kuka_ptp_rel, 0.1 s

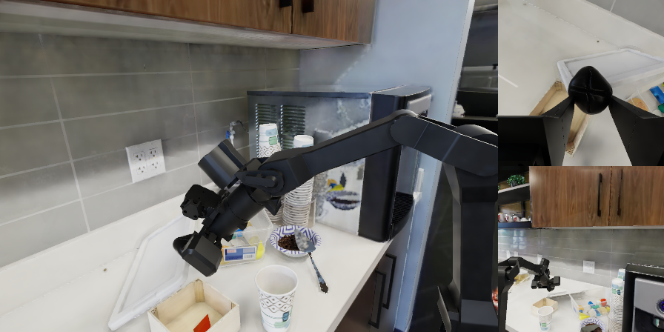R joints 21 100 74 -19 1 -11, 449 170 188, 67 24 -71, 47 -87 15, 38. Camera 43 453 513, 64 -70 -32, -75 -66 -4

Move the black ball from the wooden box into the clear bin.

PTP_REL {A1 -2.76, A2 4.81, A3 5.17, A4 0.95, A5 2.27, A6 -4.24}
GRIP(30.8)
